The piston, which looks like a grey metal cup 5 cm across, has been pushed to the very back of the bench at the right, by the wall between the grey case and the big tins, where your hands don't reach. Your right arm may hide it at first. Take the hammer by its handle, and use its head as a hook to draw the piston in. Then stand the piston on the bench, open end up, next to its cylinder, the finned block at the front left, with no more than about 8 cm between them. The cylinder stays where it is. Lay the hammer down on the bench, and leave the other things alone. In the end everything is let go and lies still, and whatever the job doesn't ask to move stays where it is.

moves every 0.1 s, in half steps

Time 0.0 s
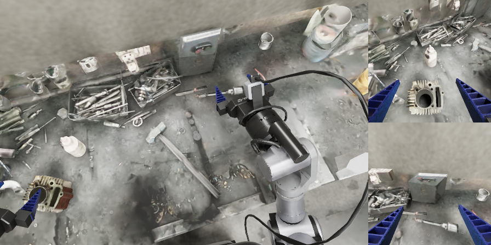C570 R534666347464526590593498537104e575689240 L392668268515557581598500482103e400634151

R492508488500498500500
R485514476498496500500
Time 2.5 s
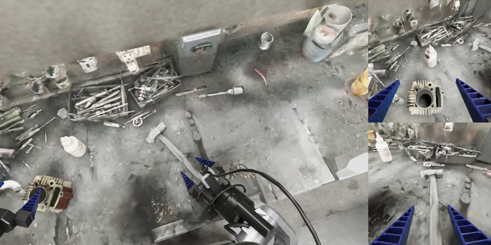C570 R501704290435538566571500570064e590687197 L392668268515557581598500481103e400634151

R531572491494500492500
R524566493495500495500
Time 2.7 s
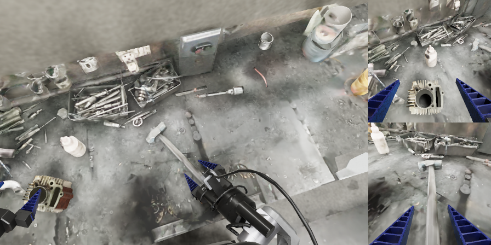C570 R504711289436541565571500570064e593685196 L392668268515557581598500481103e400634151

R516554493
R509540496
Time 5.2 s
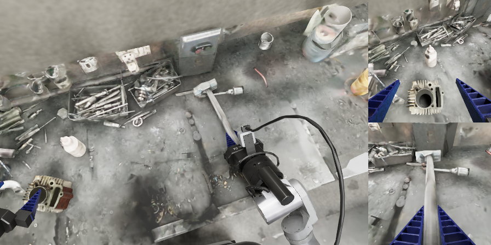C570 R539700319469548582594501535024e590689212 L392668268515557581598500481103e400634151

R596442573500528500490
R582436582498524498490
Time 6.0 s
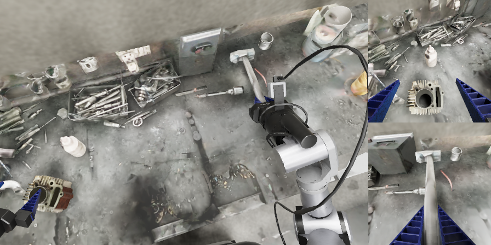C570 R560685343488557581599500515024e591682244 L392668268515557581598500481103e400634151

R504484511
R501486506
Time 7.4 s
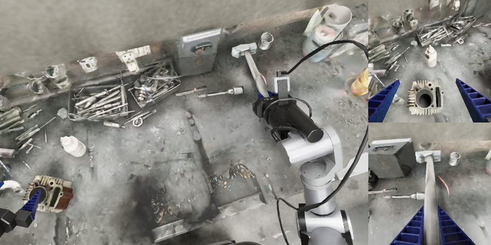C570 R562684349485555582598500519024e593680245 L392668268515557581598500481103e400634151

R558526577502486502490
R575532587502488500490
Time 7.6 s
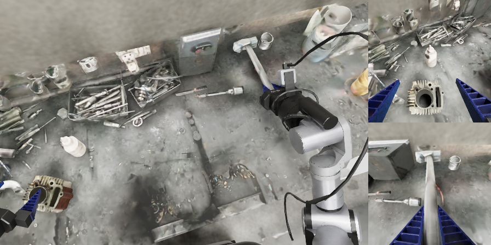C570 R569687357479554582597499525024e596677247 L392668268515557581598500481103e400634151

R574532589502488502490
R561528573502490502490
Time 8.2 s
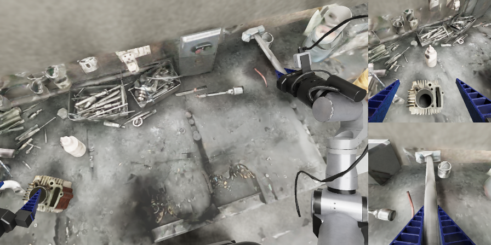C570 R582692373472552581594500533024e599669255 L392668268515557581598500481103e400634151

hold
hold
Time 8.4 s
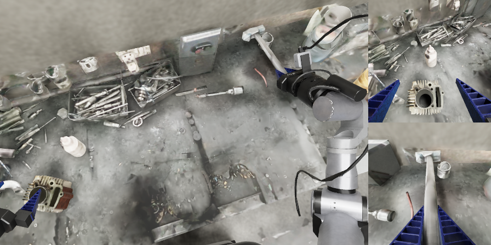C570 R582692374472552581594500533024e599669255 L392668268515557581598500481103e400634151

hold
R499516504503496503490
R500530510505496503490
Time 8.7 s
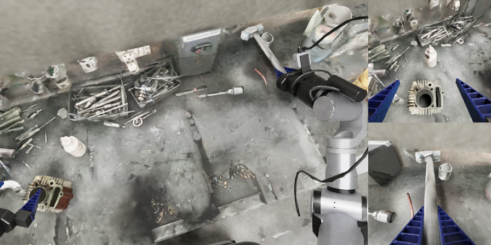C570 R581693375470550581594499535024e598669255 L392668268515557581598500481103e400634151

R505556513503498503490
R505570515505496503490
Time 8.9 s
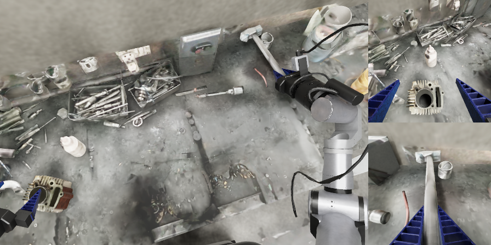C570 R582697376469549582593499536024e597670255 L392668268515557581598500481103e400634151

R500566510
R499554506501500504490
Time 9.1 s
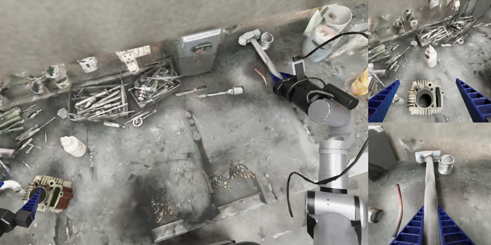C570 R582706378468547582593499537024e595671255 L392668268515557581598500481103e400634151

R505534507
R515522507
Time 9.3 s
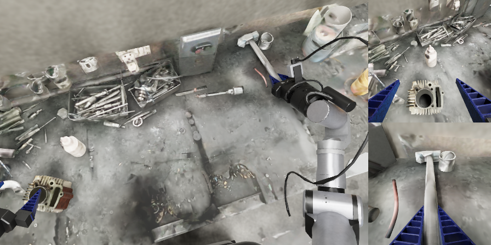C570 R583709378467547582593500537024e594671256 L392668268515557581598500481103e400634151

R526508510
R534498514
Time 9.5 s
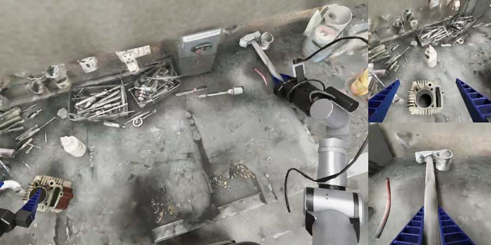C570 R586710379467546582593500537024e595670257 L392668268515557581598500481103e400634151

R536496496
R534498479502502502490
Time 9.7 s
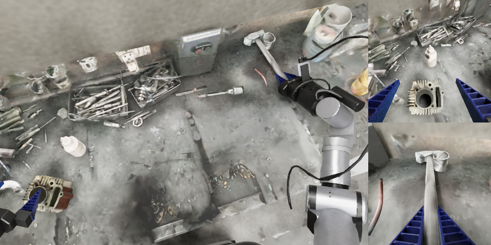C570 R589709380468546583593500537024e595668258 L392668268515557581598500481103e400634151

R532502460500504500490
R532502452500506500490
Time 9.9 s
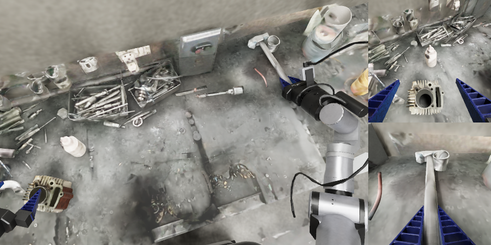C570 R593710375469546584594500534024e598671252 L392668268515557581598500481103e400634151

R527498443500508500490
R523500434500512500490
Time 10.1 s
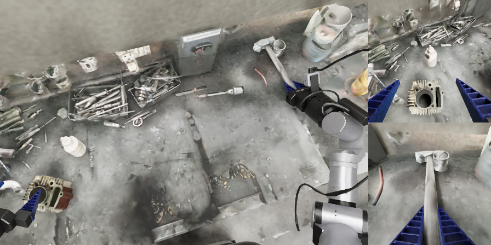C570 R596709369473546585595500530024e601675245 L392668268515557581598500481103e400634151

R515502424500512500490
R514500419500512500490
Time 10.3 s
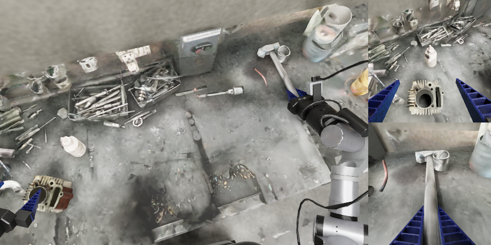C570 R597710363476546586596500527024e602678239 L392668268515557581598500481103e400634151

R515498417500512500490
R513498415500512500490
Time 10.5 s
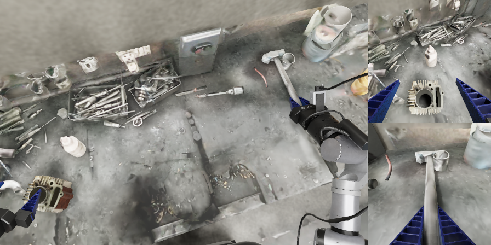C570 R599709355480546587598500522024e602681230 L392668268515557581598500481103e400634151

R512500421500510500490
R511500425500508500490
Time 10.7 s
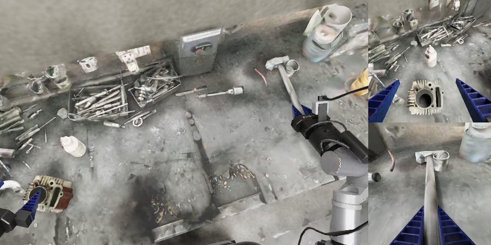C570 R600709345484545588598500518024e601683220 L392668268515557581598500481103e400634151

R508500446500506500490
R506502466500504500490
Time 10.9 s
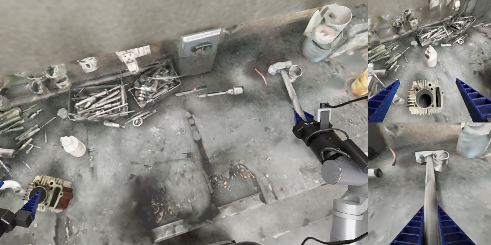C570 R601709340486545588599500516024e601684215 L392668268515557581598500481103e400634151

R504500484
R504502493
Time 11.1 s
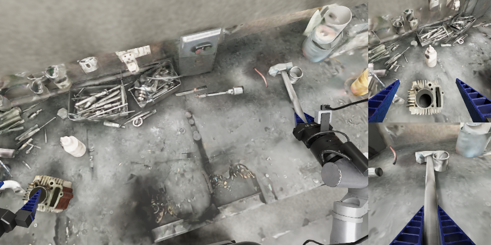C570 R601709339486545588599500515024e600684214 L392668268515557581598500481103e400634151

R503500497
hold
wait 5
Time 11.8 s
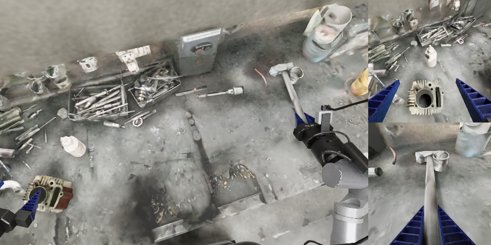C570 R602709339486545588599500515024e601684214 L392668268515557581598500481103e400634151

R482504496
R464506494502500500490
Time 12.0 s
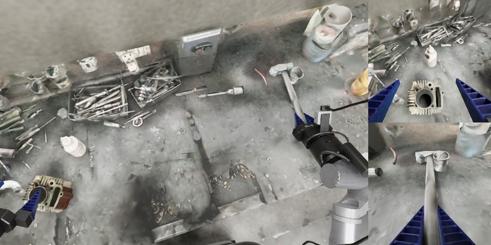C570 R600709338487545588599500515024e599685213 L392668268515557581598500481103e400634151

R433510489504500501490
R415512487506500499490
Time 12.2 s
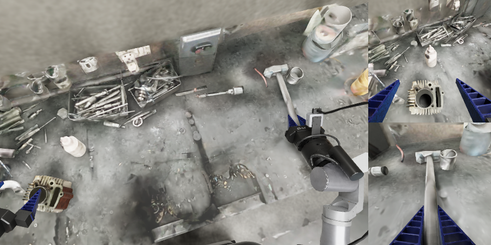C570 R596710337488544589599500514024e595687211 L392668268515557581598500481103e400634151

R421516488508498502490
R441522489510498502490
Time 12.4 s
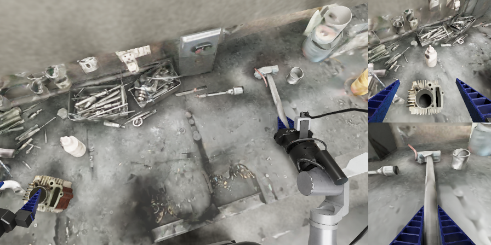C570 R586712336487540590599500514024e588690208 L392668268515557581598500481103e400634151

R465524490508498500490
R473522492e504496481
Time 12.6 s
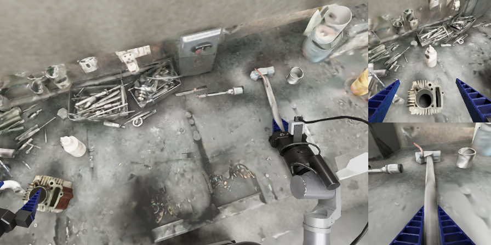C570 R582714335486538591599500515024e587690206 L392668268515557581598500481103e400634151

R489514495e514494491
R495508497
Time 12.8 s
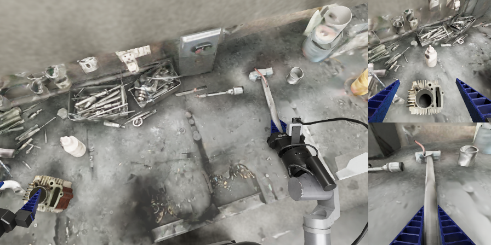C570 R582715334486538591599500515024e588690205 L392668268515557581598500481103e400634151

hold
hold
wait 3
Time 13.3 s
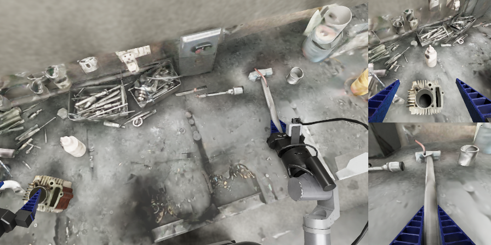C570 R582716334486538591599500515024e588690205 L392668268515557581598500481103e400634151

R500500502502500500527
R500500500502500500527
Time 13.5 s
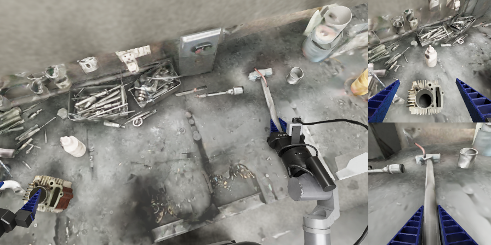C570 R582714335486536592599500515037e588690205 L392668268515557581598500481103e400634151

R499506496498500502521
R499510496
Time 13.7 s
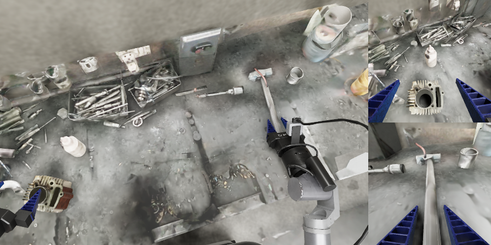C570 R581715335486537592599500515049e588690205 L392668268515557581598500481103e400634151

R500506498
R500506498
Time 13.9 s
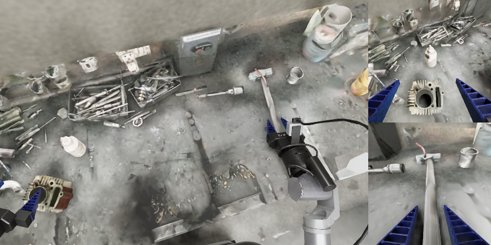C570 R581715335486537592599500515050e588690205 L392668268515557581598500481103e400634151

R500504498
R502484500496502499500
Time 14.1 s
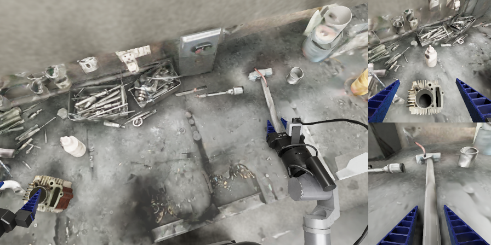C570 R582715334486538591599500515050e588690205 L392668268515557581598500481103e400634151

R503466503492504498500
R509432523490508500512
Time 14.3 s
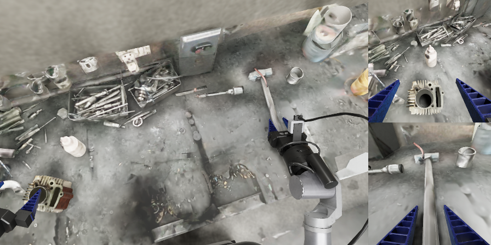C570 R582713334488541590599500513050e587690206 L392668268515557581598500481103e400634151

R517418535484512500512e528492584
R537430572480514497514e540476628
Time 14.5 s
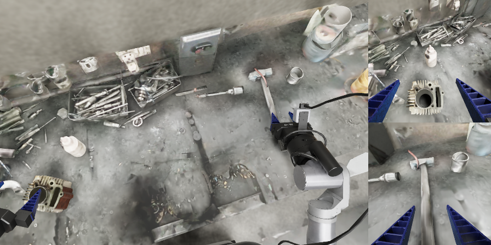C570 R585704339493550587600502507063e591688219 L392668268515557581598500481103e400634151

R553458598476516497509
R563474609473518500513
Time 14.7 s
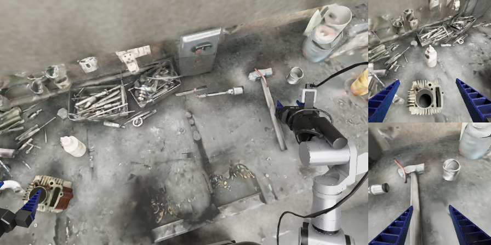C570 R591701350499558582600501501071e594684235 L392668268515557581598500481103e400634151

R563478609473518500509
R555484593478516499510
